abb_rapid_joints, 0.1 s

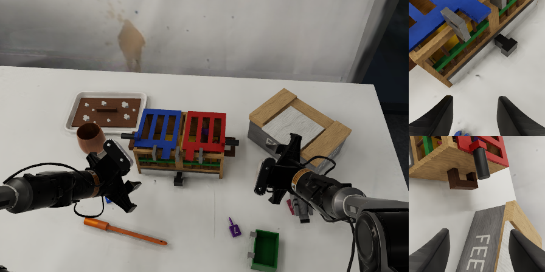R joints -2 89 -28 -44 -34 -35, 357 -181 132, 76 44 -48, 61 -21 77, 52. L joints -27 79 -26 71 -7 -49, 290 145 106, 59 -37 -72, -69 -69 -20, 39. Camera -152 -69 821, 63 5 -77, 8 -100 0
T_ROB_R: MoveAbsJ [-1.7,88.8,-27.8,-43.6,-33.7,-34.9], vmax, fine, tool0;
T_ROB_R: g_MoveTo 52.4;
T_ROB_L: MoveAbsJ [-26.8,79.3,-26.3,71.4,-7.4,-49.2], vmax, fine, tool0;
T_ROB_L: g_MoveTo 38.7;

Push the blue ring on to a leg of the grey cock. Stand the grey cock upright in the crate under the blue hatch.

T_ROB_R: MoveAbsJ [1.4,83.4,-26.2,-32.9,-24.0,-39.8], vmax, fine, tool0;
T_ROB_R: g_MoveTo 53.4;
T_ROB_L: MoveAbsJ [-10.2,81.1,-22.2,79.4,-24.7,-39.6], vmax, fine, tool0;
T_ROB_L: g_MoveTo 38.6;
